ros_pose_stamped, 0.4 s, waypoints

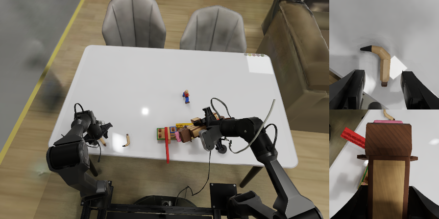R 226 -98 270, 28 56 -78, 74 39 54, 31. L 245 355 40, -1 0 -100, 66 -75 0, 39. Camera -101 13 960, 51 4 -86, 7 -100 0
right_pose: {position: {x: 0.2262, y: -0.0976, z: 0.2701}, orientation: {x: -0.441, y: -0.834, z: -0.332, w: 0.010}}
right_gripper: {position: 0.0312}
left_pose: {position: {x: 0.2451, y: 0.3547, z: 0.0401}, orientation: {x: -0.937, y: -0.350, z: 0.005, w: 0.001}}
left_gripper: {position: 0.0392}

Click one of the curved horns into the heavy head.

right_pose: {position: {x: 0.2261, y: -0.0976, z: 0.2700}, orientation: {x: -0.440, y: -0.835, z: -0.331, w: 0.011}}
right_gripper: {position: 0.0000}
left_pose: {position: {x: 0.2475, y: 0.3554, z: 0.0154}, orientation: {x: -0.935, y: -0.354, z: 0.001, w: -0.001}}
left_gripper: {position: 0.0391}
